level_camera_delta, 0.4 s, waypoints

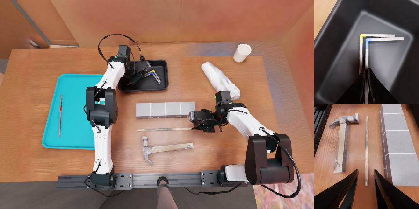R 161 844 213, -64 77 -2, -1 3 100, 34. L -102 886 494, 41 89 21, 48 -2 -88, 7. Camera 913, -1 94 35, 100 1 0

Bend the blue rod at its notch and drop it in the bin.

R494498498500498503501 L500500500500500500493
